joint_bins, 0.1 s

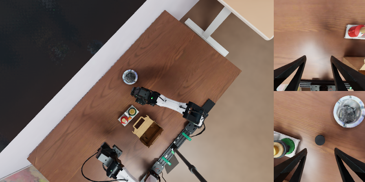R joints 18 114 81 -32 -1 0, 443 -113 82, 39 12 -91, 30 -95 0, 70. L joints 5 89 78 -65 1 6, 328 283 183, 24 0 -97, -1 -100 -1, 60. Camera 358 -5 1345, 10 -9 -99, -75 -66 -1

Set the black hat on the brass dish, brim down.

128 130 127 130 128 128 188 128 128 128 128 128 128 161
